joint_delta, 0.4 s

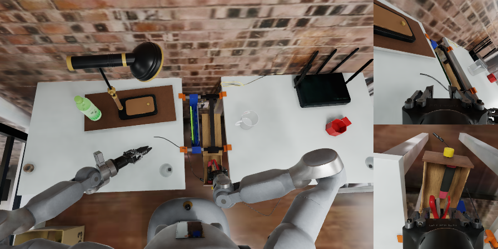R joints 1 49 -99 124 -75 -17 -69, 320 -143 -23, 49 2 -87, -9 100 -3, 38. L joints 15 -12 76 -100 -105 -7 29, 408 181 71, 50 -77 -39, -38 -61 70, 32. Camera 168 5 1148, 31 -1 -95, -4 -100 0

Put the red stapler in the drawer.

R474520487454489484523462 L500500500500500500500501
